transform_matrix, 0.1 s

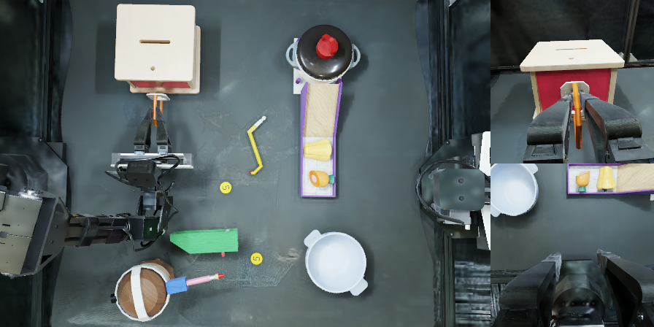R -5 -296 253, -1 34 -94, 100 0 -1, 36. L 144 174 90, 100 -1 2, -1 -100 0, 5. Camera -3 1 854, 6 -1 -100, 0 -100 1
right matrix: 0.000 1.000 -0.006 -0.005 0.940 0.002 0.341 -0.296 0.341 -0.005 -0.940 0.253; gripper: 0.036
left matrix: -0.018 -0.015 1.000 0.144 0.005 -1.000 -0.015 0.174 1.000 0.005 0.018 0.090; gripper: 0.005

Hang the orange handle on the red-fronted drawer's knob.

right matrix: 0.000 1.000 -0.005 -0.005 0.940 0.002 0.342 -0.296 0.342 -0.004 -0.940 0.253; gripper: 0.035
left matrix: -0.011 -0.014 1.000 0.148 0.011 -1.000 -0.014 0.173 1.000 0.011 0.011 0.091; gripper: 0.000
